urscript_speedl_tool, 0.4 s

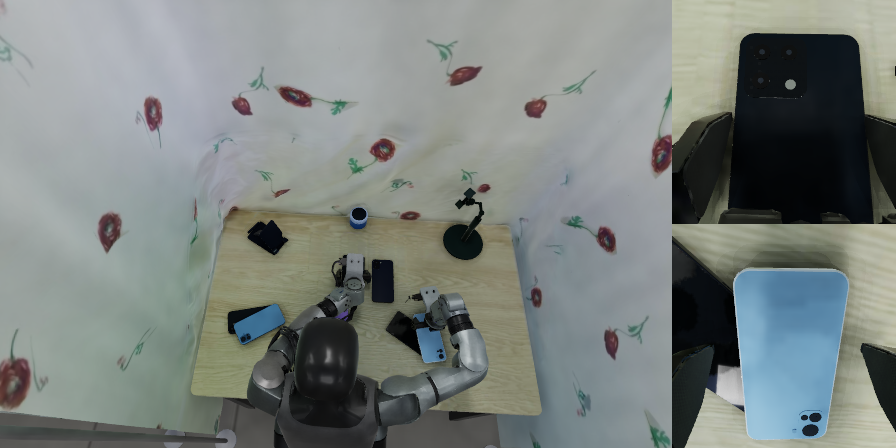R 288 1160 309, 0 100 8, 99 -1 12, 81. L 73 1194 486, 5 72 69, 100 -1 -6, 73. Camera 1206, 1 87 48, 100 -1 0

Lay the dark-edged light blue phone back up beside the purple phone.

speedl(in_tool([-0.003, 0.002, 0.019, 0.02, -0.01, 0.02]), a=5) # right
rq_move(0) # right
speedl(in_tool([0.035, 0.004, -0.036, 0.00, 0.00, 0.00]), a=5) # left
rq_move(0) # left
